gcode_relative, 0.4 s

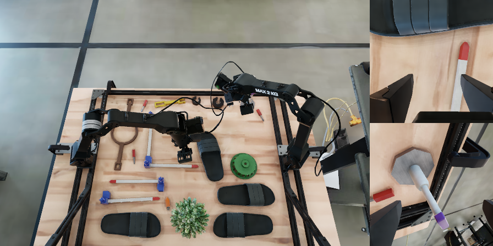R 300 -272 110, 46 -40 -79, 89 22 41, 78. L 38 7 94, -8 -25 -96, -99 -12 12, 46. Camera -294 14 1054, 43 0 -90, 1 -100 0

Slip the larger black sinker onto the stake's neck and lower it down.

T1 G91 G1 X-7.7 Y27.2 Z-7.6 A24.1 B-6.3 C-14.2 S79.3
T2 G91 G1 X-28.1 Y97.2 Z1.4 A8.6 B-2.9 C-4.9 S45.5
